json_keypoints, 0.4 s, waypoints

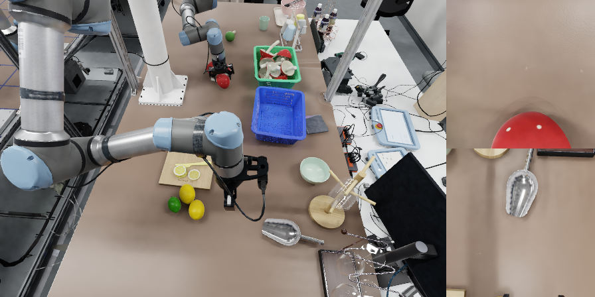R 434 -835 332, 10 -6 -99, -1 -100 5, 52. L 355 60 50, 15 10 -98, -98 -7 -16, 87. Camera 420 -1130 1011, -3 57 -82, 100 6 1
{"right": {"points": [423.0, -828.1, 451.3, 434.9, -798.7, 330.1, 433.9, -870.8, 334.0]}, "left": {"points": [336.3, 48.3, 168.2, 301.6, 55.9, 41.6, 407.4, 63.7, 58.7]}}

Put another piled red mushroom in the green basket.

{"right": {"points": [422.9, -828.1, 451.4, 434.9, -798.9, 330.2, 433.8, -870.6, 334.1]}, "left": {"points": [338.1, 50.4, 156.2, 322.9, 59.5, 32.8, 389.8, 64.4, 43.6]}}
